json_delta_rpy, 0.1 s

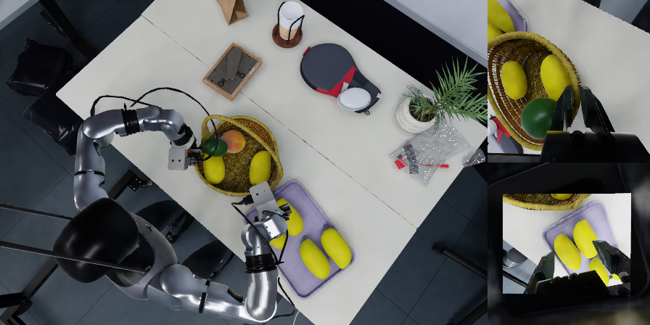R 286 -191 122, 23 12 -97, 88 -44 15, 68. L 271 76 74, -8 -44 -89, -53 78 -34, 11. Camera 146 -216 1075, 20 18 -96, 65 -76 0

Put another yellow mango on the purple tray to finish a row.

{"right": {"position": {"x": 3.4, "y": 13.9, "z": 0.6}, "rotation": {"roll": 0.3, "pitch": -0.5, "yaw": -1.1}, "grip": 0.84}, "left": {"position": {"x": -1.3, "y": -0.6, "z": 0.0}, "rotation": {"roll": 0.0, "pitch": 0.0, "yaw": 0.9}, "grip": 0.00}}
